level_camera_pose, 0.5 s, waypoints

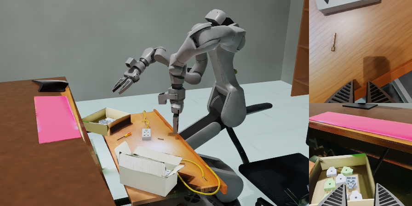R -220 650 1997, -58 50 -65, -74 0 67, 45. L 113 780 1710, 0 100 0, 20 0 98, 19. Camera 818, 0 34 94, 100 0 0
R445663749442550435426500567045 L528695677500600500520500598019

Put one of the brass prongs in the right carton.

R445663749442550436426500567047 L514694669500600500536500593019
